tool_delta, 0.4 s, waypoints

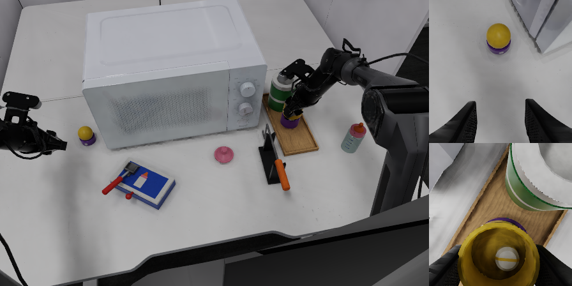R 233 713 655, -23 94 24, 74 1 67, 56. L -401 647 481, 11 85 51, 98 0 -22, 39. Camera 796, 0 80 59, 100 0 0

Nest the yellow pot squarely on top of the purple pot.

R497500510499500500495 L500500500500500500500
